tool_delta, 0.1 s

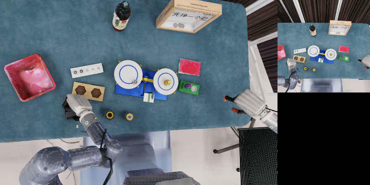R 622 744 -10, -18 97 -19, -72 0 70, 49, tips -15 90 130, -26 137 140, -29 76 89, -43 78 74, -58 79 61. L -65 870 -44, -19 89 -41, -18 38 91, 41, tips 7 91 125, 26 126 144, 23 80 76, 40 82 68, 57 81 60. Camera 894, 25 97 5, 97 -25 0

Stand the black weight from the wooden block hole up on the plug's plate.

R500500500500500500504t500500500i500499500 L500500500500500500459
